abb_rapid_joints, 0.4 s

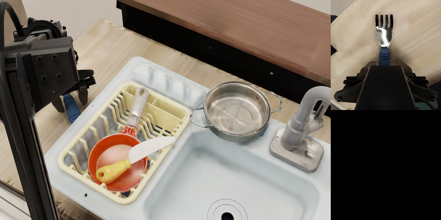R joints 41 30 7 2 53 -14, 277 237 26, -1 -1 -100, 81 -59 0, 34. Camera -21 -126 614, 50 29 -82, 49 -87 0
MoveAbsJ [41.1,30.3,7.2,2.0,52.8,-14.3], vmax, fine, tool0;
g_MoveTo 33.9;

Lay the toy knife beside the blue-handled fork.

MoveAbsJ [40.6,19.0,10.1,-0.6,58.8,5.3], vmax, fine, tool0;
g_MoveTo 38.4;
